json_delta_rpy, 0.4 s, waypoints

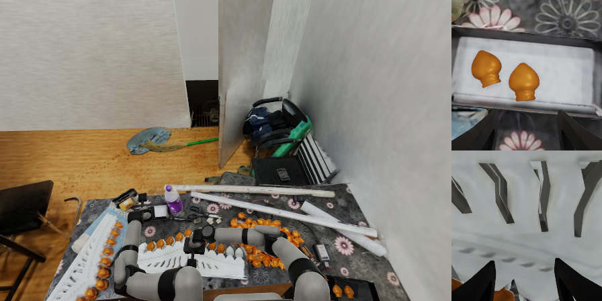R 325 197 66, 0 1 -100, 8 100 1, 48. L 526 474 99, 53 10 -84, 16 -99 -2, 47. Camera -60 74 1213, 69 -3 -73, -4 -100 1

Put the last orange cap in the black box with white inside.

{"right": {"position": {"x": 0.2, "y": -3.5, "z": -2.2}, "rotation": {"roll": -0.6, "pitch": 0.4, "yaw": 0.1}}, "left": {"position": {"x": -132.4, "y": -28.1, "z": -4.1}, "rotation": {"roll": -4.8, "pitch": 25.8, "yaw": -11.5}, "grip": 0.53}}
